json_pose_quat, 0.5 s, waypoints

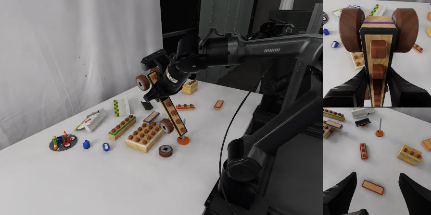R 229 -262 237, 64 35 -68, 47 -88 -1, 69. L 268 250 245, 58 -38 -72, -29 -92 25, 31. Camera -47 715 497, 50 -73 -47, -83 -56 0
{"right": {"position": [0.229, -0.262, 0.237], "rotation": [0.099, -0.890, -0.222, -0.386], "gripper": 0.069}, "left": {"position": [0.268, 0.250, 0.245], "rotation": [0.170, 0.922, -0.097, 0.333], "gripper": 0.031}}

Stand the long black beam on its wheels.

{"right": {"position": [0.346, -0.160, 0.255], "rotation": [0.071, -0.842, -0.421, -0.329], "gripper": 0.050}, "left": {"position": [0.327, 0.235, 0.226], "rotation": [0.239, 0.934, 0.173, 0.201], "gripper": 0.000}}
